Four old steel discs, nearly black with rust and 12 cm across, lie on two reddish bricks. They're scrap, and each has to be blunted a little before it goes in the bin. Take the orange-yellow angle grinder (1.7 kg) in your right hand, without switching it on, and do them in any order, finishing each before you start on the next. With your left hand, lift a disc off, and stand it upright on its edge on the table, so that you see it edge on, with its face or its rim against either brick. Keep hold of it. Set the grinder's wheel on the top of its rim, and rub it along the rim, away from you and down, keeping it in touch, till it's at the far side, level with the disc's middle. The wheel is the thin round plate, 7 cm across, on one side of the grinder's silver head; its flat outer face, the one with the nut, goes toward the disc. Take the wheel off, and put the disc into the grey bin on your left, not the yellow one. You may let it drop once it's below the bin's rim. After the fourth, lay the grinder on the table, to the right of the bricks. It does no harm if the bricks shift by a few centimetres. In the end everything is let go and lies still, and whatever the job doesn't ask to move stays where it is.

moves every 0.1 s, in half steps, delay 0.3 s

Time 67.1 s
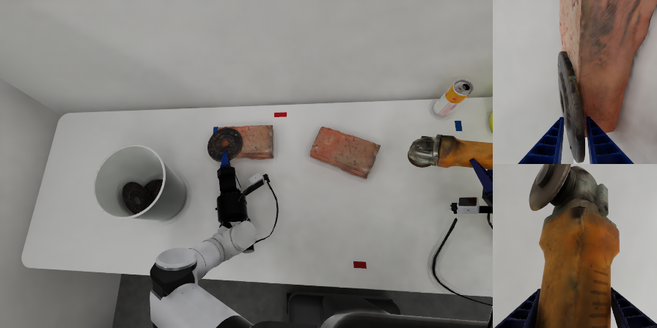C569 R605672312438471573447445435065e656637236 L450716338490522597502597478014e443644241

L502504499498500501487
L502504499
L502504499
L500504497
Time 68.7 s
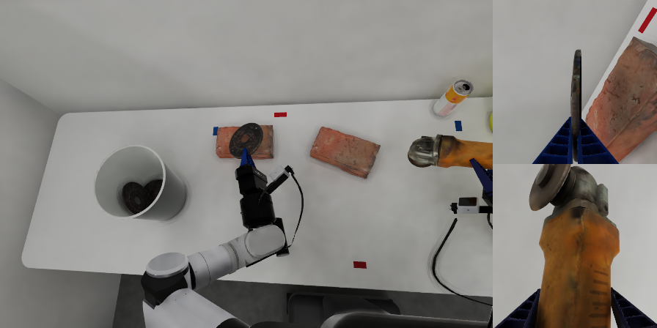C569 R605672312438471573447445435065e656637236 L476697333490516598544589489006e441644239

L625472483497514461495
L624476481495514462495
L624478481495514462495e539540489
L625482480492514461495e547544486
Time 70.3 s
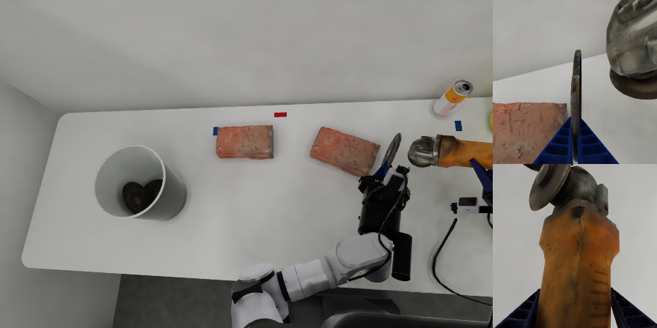C569 R605672312438471573447445435065e655638236 L568704319530534589594502467006e485669233

R465512520 L489520505e495494521
R468510520 L489518505e491492526
R474508516499500498490 L489514505
R488504511 L488510504
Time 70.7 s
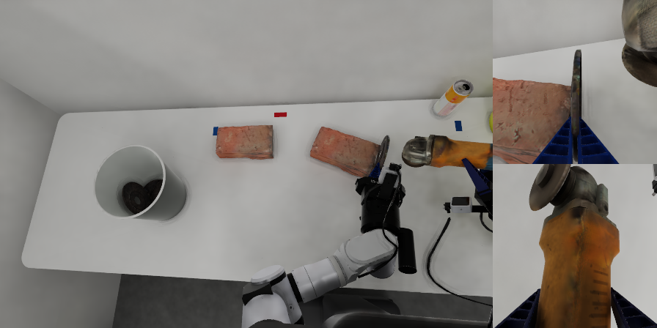C569 R600674314438471573448444435065e654639237 L566711320525538589596500473006e490669233

R493498505 L488508504
R497496502 L488508504
R498496504 L487508502
R498498504 L488508501
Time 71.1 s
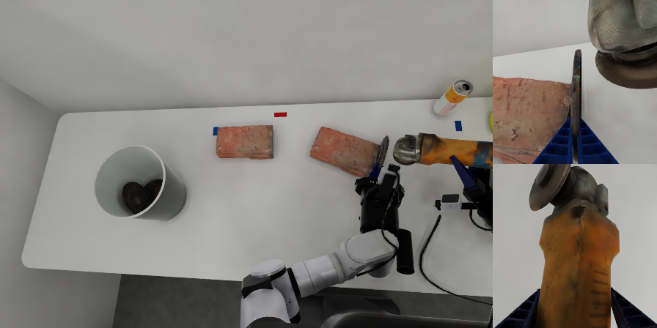C569 R597675315438472574448444435065e652641238 L566711321525537590596501473006e489669236

R498498504 L488508501
L488508501
L488508501
L488508501
L488508501
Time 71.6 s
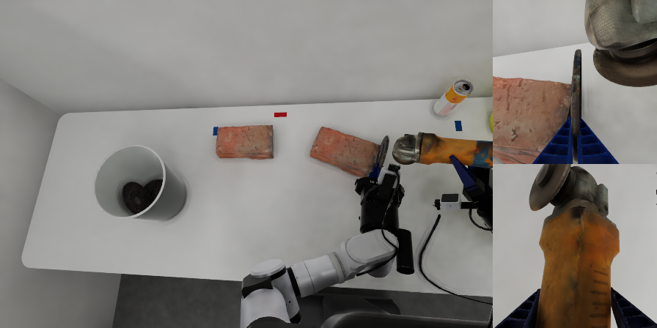C569 R596675316438472574448444435065e651641239 L566711321525537590596501473006e489669236

R488502504 L488508501
R474504509 L488508501
R470508509 L488508501
R475510506 L488508501
R486512505 L488508501
R492512503 L488508501
R505512514490502510490 L488508501
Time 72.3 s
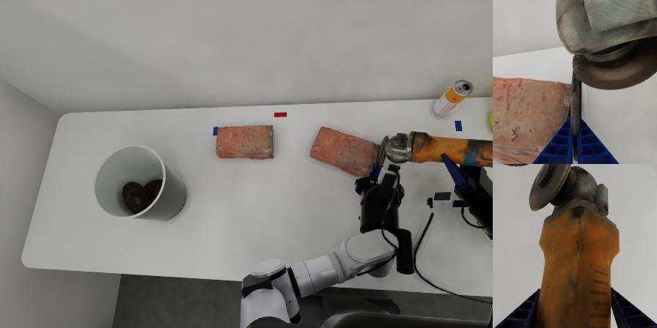C569 R592676317438472573448444435065e649643240 L566711321525537590596501473006e489669236

R513512525478504518490 L488508501
R519512531474506519490 L488508501
R517512527474504516490 L488508501
R517514527474506516490 L488508501
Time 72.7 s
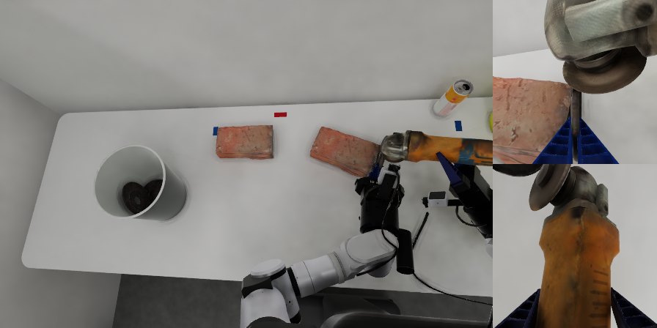C569 R592679320441474576451436440065e648644240 L566711321525537590596501473006e489669236

R517516527473508514490 L488508501
R516516526473508514490 L488508501
R515518524473506514490 L488508501
R512520521472506515490 L488508501
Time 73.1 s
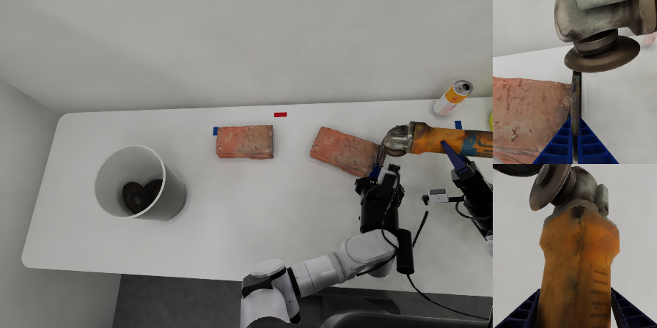C569 R596681326448482583457421456065e650641241 L566711321525537590596501473006e489669236

R512522521473508514490 L488508501
R511524519473508514490 L488508501
R510524517472508512490 L488508501
R509524516472508512490 L488508501
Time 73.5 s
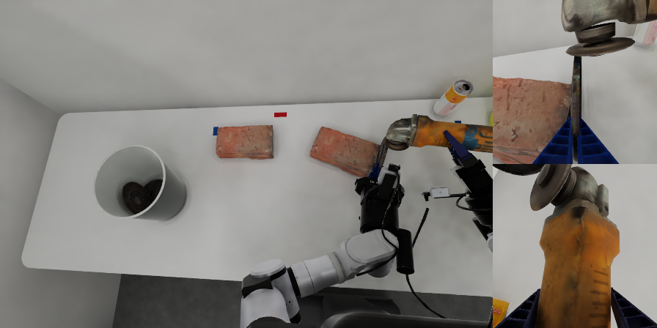C569 R599685332454494589465409476065e653638241 L566711321525537590596501473006e489669236

R508524514472508512490 L488508501
R505526511471508511490 L488508501
R504526509473506510490e511488492 L488508501
R503526508473506510490e510488493 L488508501
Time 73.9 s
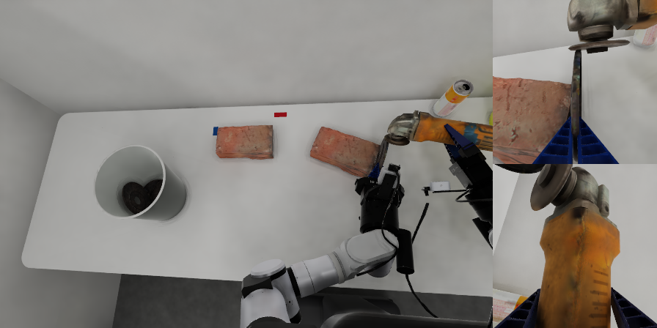C569 R602689335460506592473404495065e655635241 L566711321525537590596501473006e489669236

R506528505471508511490 L488508501
R502528503470508509490 L488508501
R500526503471506508490 L488508501
R497524502471506508490 L488508501
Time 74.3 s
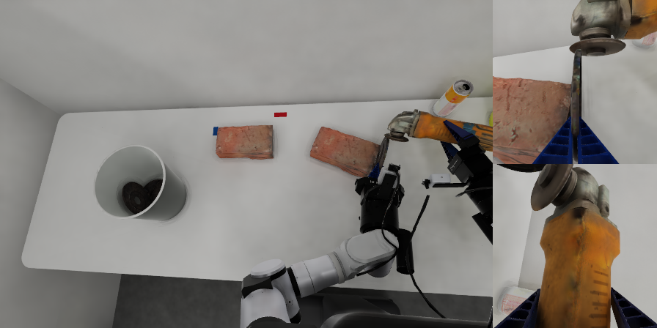C569 R604695338466524591484403519066e657631241 L566711321525537590596501473006e489669236

R497524502470506506490 L488508501
R494524499469506508490 L488508501
R493524497469504508490 L488508501
R493524497470504506490 L488508501
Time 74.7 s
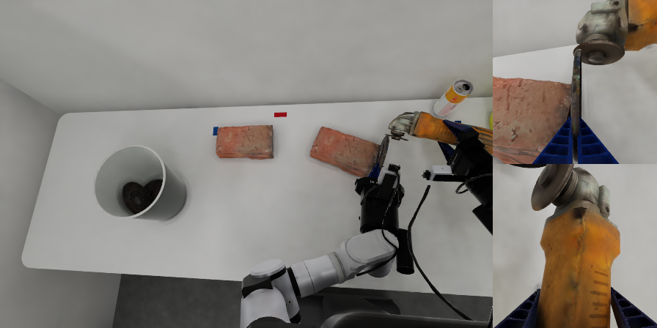C569 R606701340471542586492409541066e657626244 L566711321525537590596501473006e489669236

R492524496472504505490 L488508501
R492514496482500503490 L488508501
R492510496485498503490 L488508501
R494516495481502504490 L488508501
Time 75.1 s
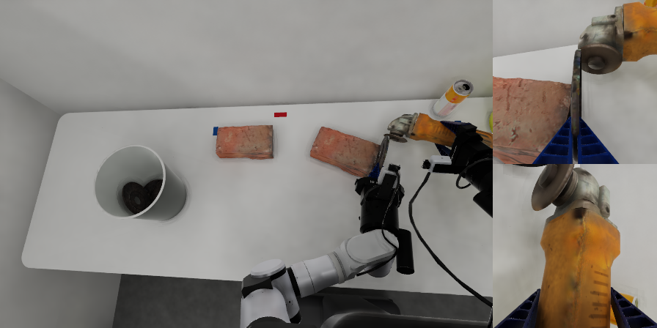C569 R607705340474557578500419559066e657621249 L566711321525537590596501473006e489669236

R494516495480500502490 L488508501
R492510496488498501490 L488508501
R491508494490498503490e494490509 L488508501
R491514491483500504490e490486514 L488508501
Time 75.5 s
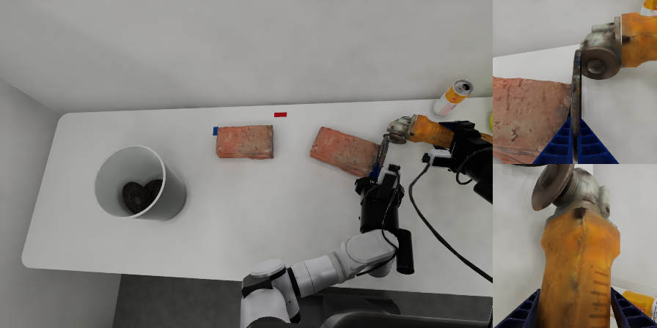C569 R607708339475566571505427569066e655616253 L566711321525537590596501473006e489669236

R490516493481500504490 L488508501
R491512494485498503490 L488508501
R490504497494496502490 L488508501
R490502497 L488508501
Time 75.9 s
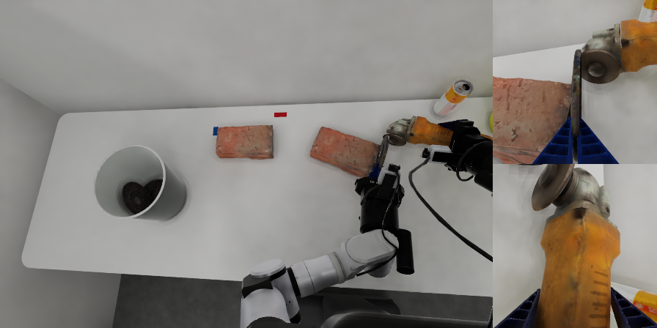C569 R607710339476574563509437577066e653612256 L566711321525537590596501473006e489669236

R489504495 L488508501
R489504495 L488508501
R489502495 L488508501
R490502497 L488508501
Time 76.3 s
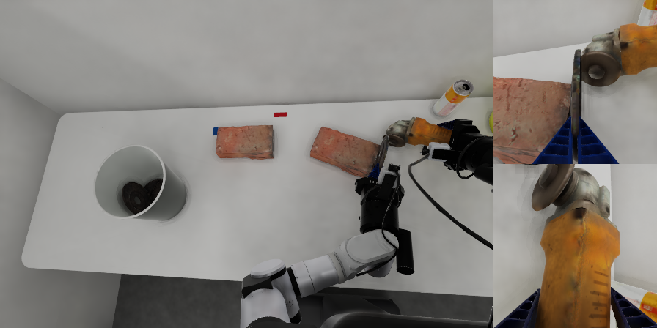C569 R607711339476575562509438578066e651610258 L566712321525537590596501473006e489669236

R492502496 L488508501
R492502496 L490508503
R503502508498500501490 L494504502500498500495
R514500520500500500490 L500500500500500500495
R517498517503504500490 L503476493497506492495
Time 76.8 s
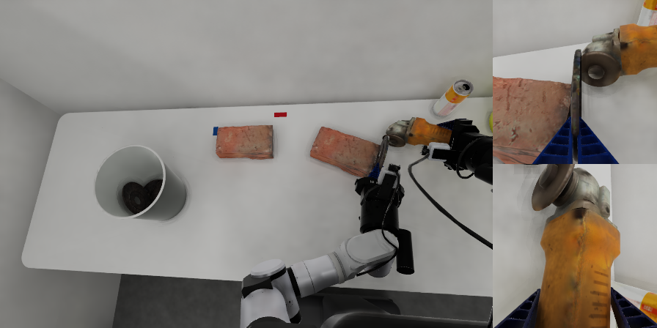C569 R607711339476575562508438578066e651610259 L566712321525537590596501473006e489669236

R516494513504508499490 L504450488492510486495
R511498502503508500490 L493414490491512480495e430482523
R508500497504508502490e513520484 L483392493488514476495e419474528
R510500493504510502490e515524480 L450386506486510483495
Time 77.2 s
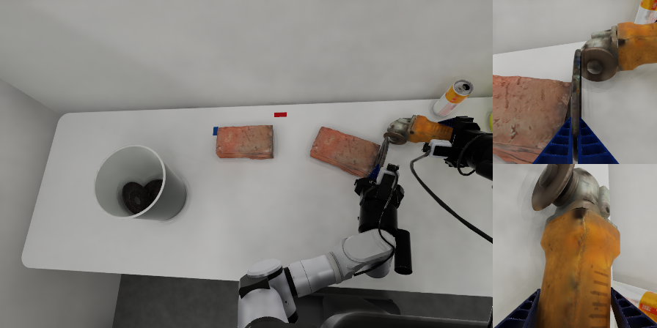C569 R609711341477574563510438578066e651611258 L566709319530539587595496470006e483667237

R513500491504512502490 L427388515484504487495
R511502485506514501490 L407400524485498496495
R509502481506514501490 L400410525487494502495
R508506473505514504490 L390422524487492506495e438448520
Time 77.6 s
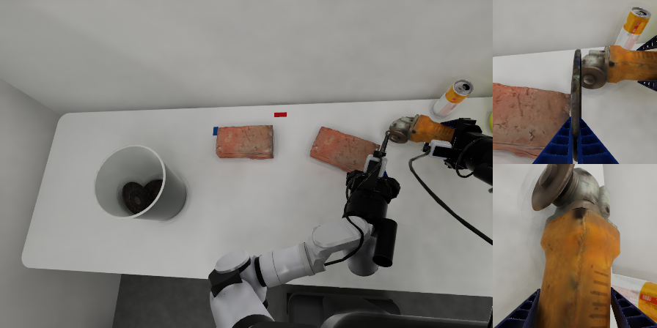C569 R610711340480573566516436575066e653614256 L556690318540547579592480466006e467661242

R509504471505514504490 L387430524488490511495e443448513
R512506465505516504490 L383438522488486514495
R511506463507516503490 L383436522489486515495
R509508461507516503490 L381440518490486517495
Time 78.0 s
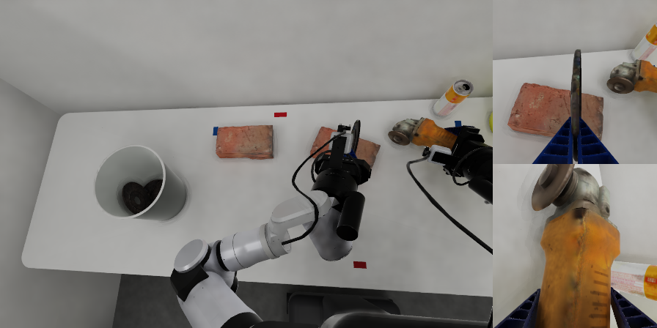C569 R611712334486570570525434571066e655619252 L533677322533559574594480474006e452649248

R507508461507516503490 L380442517490484517495
R504506460505514504490 L379444512490484517495e460438499
R504506460506514505490 L378444511491482519495e462436495
R508504460508516504490 L374448506489482520495
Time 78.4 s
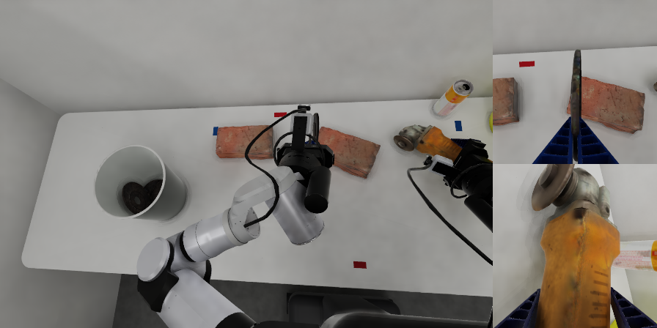C569 R614714327494567574534431564066e657623247 L509667324518570569598489485006e442635250

R510506459507516503490 L376448505489482520495
R507506458507516503490 L375450500488482518495
R507502461508516504490e501534467 L376452497488482518495e468416476
R507502461508514504490e500532466 L372456493487480519495e471410469
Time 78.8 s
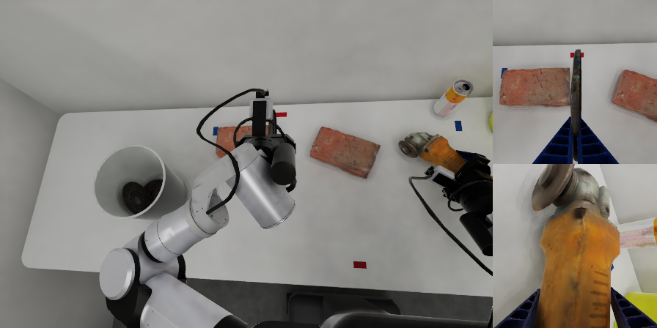C569 R615715319500563577543430557066e657629242 L483658325500578563600502498006e434620248

R509504461508514504490 L373458490487482519495
R509504464507514503490 L374462484487482516495
R507502465507514503490 L371466481487480516495
R505502469507512503490 L372474475484478516495e493428466
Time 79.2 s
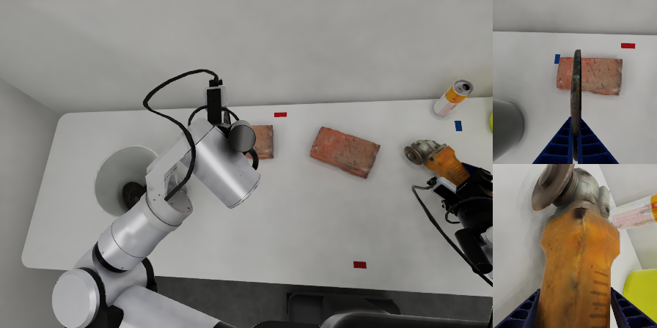C569 R616716311507559580551429549066e657634237 L458649323482583553598516509006e428605242

R505504472507510503490 L373480473483478514495e497426465
R505504477506510501490 L369494468484480512495
R507504478504510502490 L373508463484480509495
R506504484504508502490 L377528462483478507495
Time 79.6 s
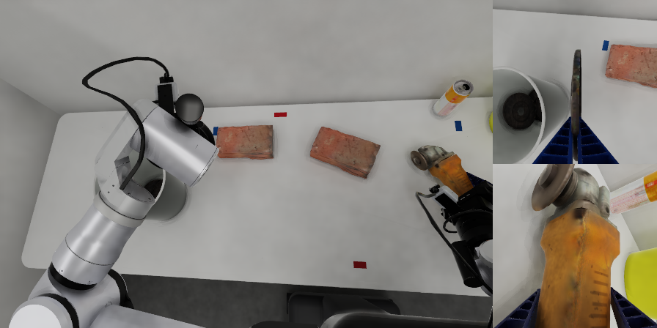C569 R617716306512557582556428541066e656638234 L435644318468585542595526519006e427594237

R505504487504506499490 L387546462482480503495
R503502490504506499490 L403576463483482497495
R504504492504506499490 L416592469487482495495
R503504493 L440610474489486491495
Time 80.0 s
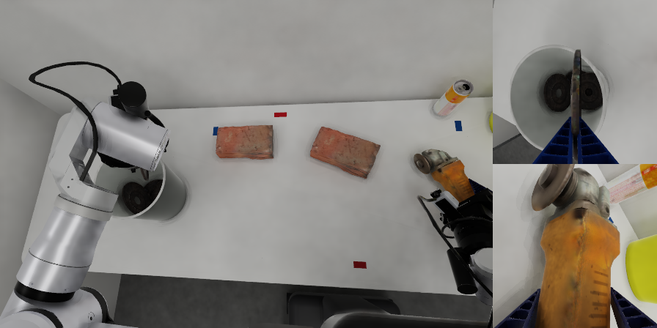C569 R618718302516555582559428536066e655641232 L410648311459587526590534528006e426589233

R504502495503504500490 L456614482491488491495
R504500495 L472608488493492490495
R503498498 L483596493496494491495
R504496499 L489572498498496494495
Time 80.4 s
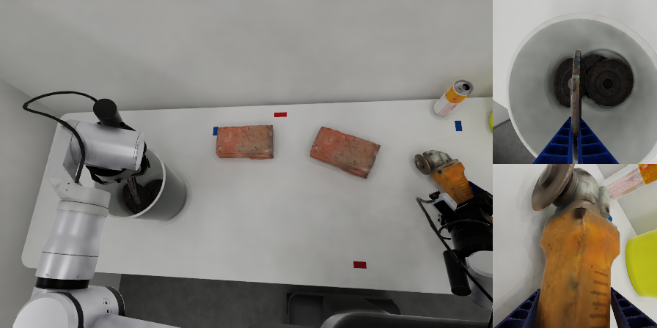C569 R618719301519554582561428533066e653643231 L394671305462592512588532535006e426601235

R504496499 L494558499498496494495
R504496499 L497530502500498497533
L497510500500500500533
L498500501501502502524
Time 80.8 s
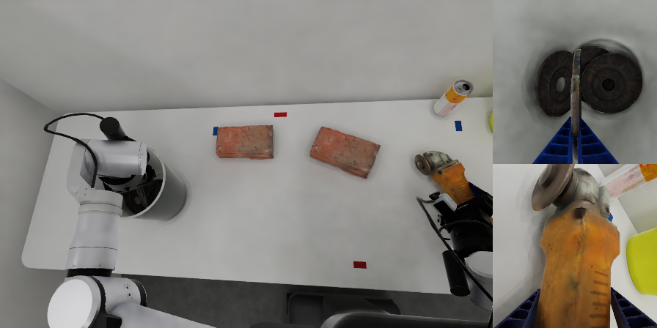C569 R618719301519554582561428533066e653644231 L392688304467594508588527538006e427610237

L498498501501502502506
hold
hold
hold
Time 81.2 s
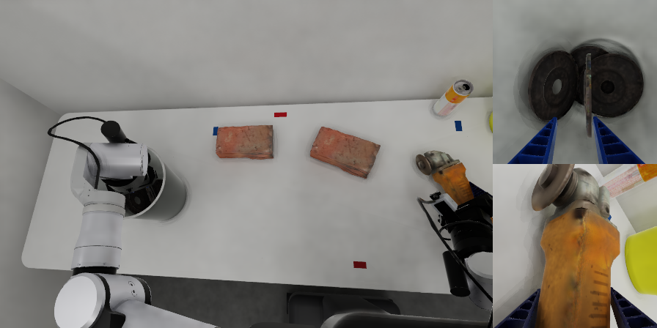C569 R618719301519553582561428532066e653644231 L391689303467594509588527538038e427612238

R500506500
R500510500
R497514500
R496514498
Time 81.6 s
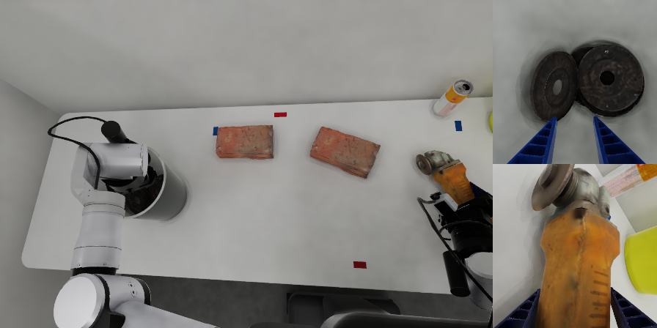C569 R619718301520553583561428532066e653644231 L391689304467594509588527538038e427612238

R496516498
R498512497
R496510498
R496512498
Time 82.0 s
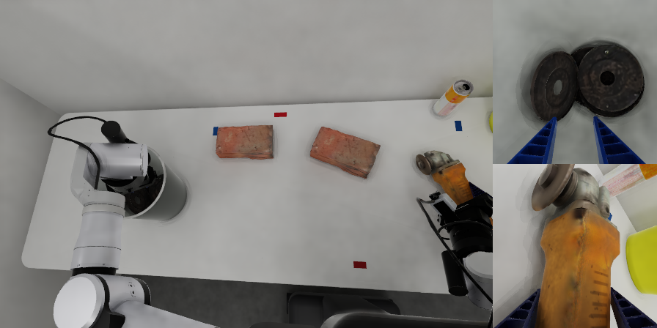C569 R619721301520552583561427531066e652645231 L391689304467594509588527538038e427612238

R496514498
R496514498
R496514498
R497516495
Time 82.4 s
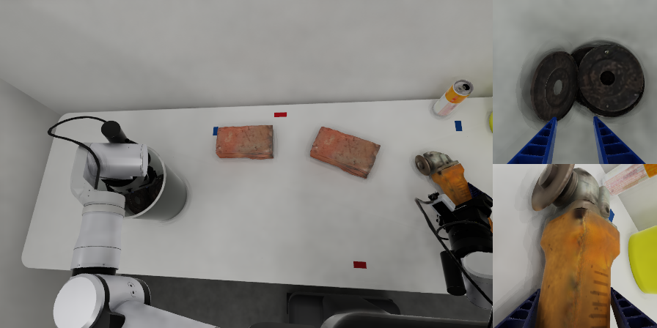C569 R619722301520553583561427531066e652646230 L391689304467594509588527538038e427612238

R500500500500500500490
hold
hold
hold
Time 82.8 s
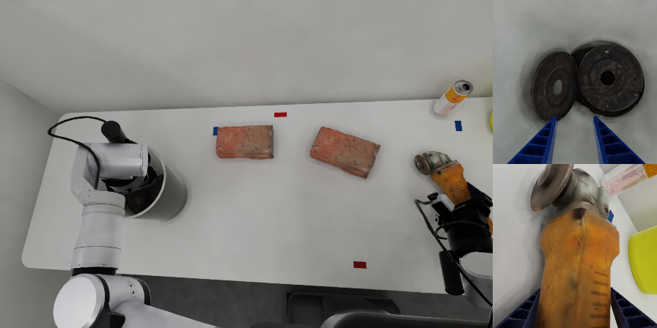C569 R619722302520551584561427530065e651646230 L391689304467594509588527538038e427612238

hold
R501500502500500500514 L504480499
R503498500500500500507 L510460497
R500490486500500500510 L515436497
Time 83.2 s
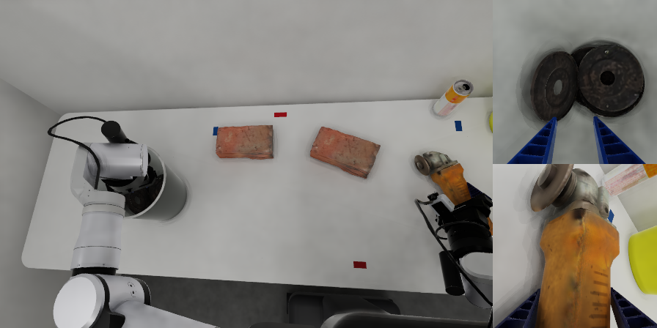C569 R619722302520551583561427530065e651646230 L391689304467594509588527538038e427611237

R493490463 L519424496
R489476439497500500507 L519412496
R486466424494500499505 L523408494
R487460430493500500500 L519418496
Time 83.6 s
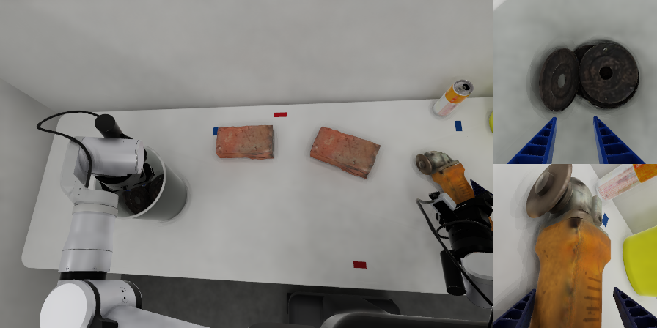C569 R618719302520549585561426529076e652645230 L393679303467594509588528538038e426606236

R484456443492498503500 L518432497
R489466456494498502500e515494462 L515452497
R490480465494500502500e508502460 L510462500
R496500473494500502500 L506482498
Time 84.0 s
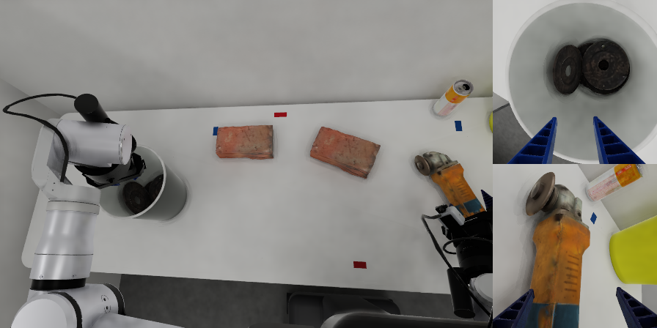C569 R617708292521549585560425528081e655644226 L397662302467594509588528538038e426596235

R496508483 L503494500
R497516485494500502500
R497518485494500502500
R497518485494500502500 L502502499
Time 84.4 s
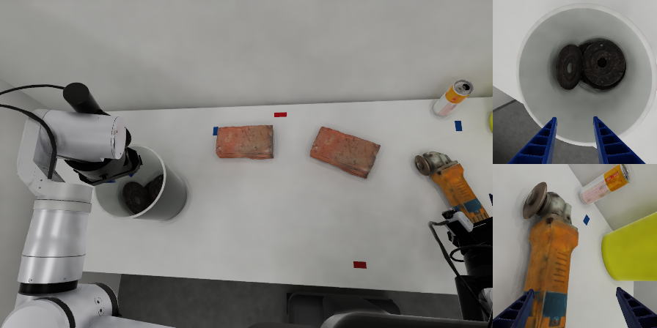C569 R616701288521549585561425528081e656643221 L398655302467594509588528538038e426593234

R494518485494498502500 L502502499
R495512489
R498508494
R500504497
hold
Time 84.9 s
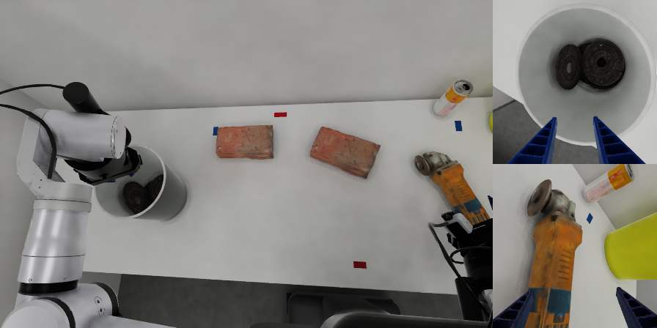C569 R615703287520550584561426530081e657643221 L399655302467594509588528538038e426593234

hold
hold
hold
hold
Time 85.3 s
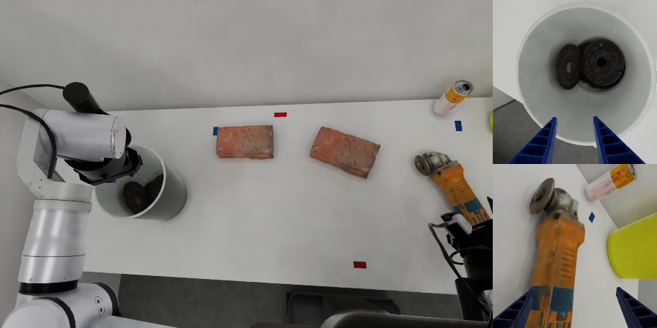C569 R615703287520551584561427530081e657643221 L399655302467594509588528538038e426593235

hold
hold
hold
hold
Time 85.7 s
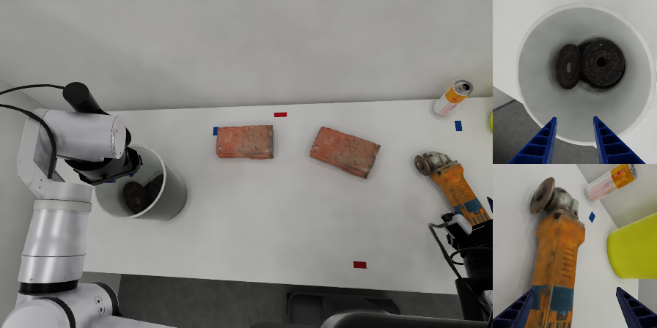C569 R615703287520551584561427530081e657643221 L399655302467594509588528538038e426593235

hold
hold
hold
hold
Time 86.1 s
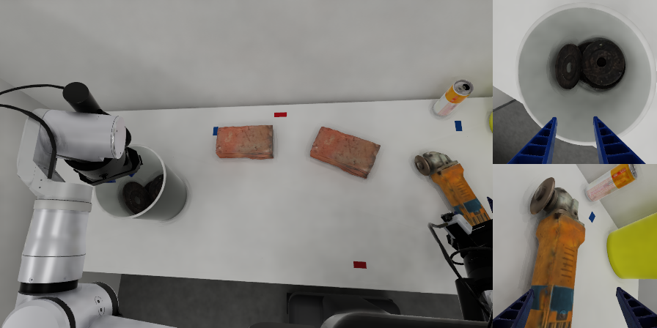C569 R615703287520551584561427530081e657643221 L399655302467594509588528538038e426593235

done
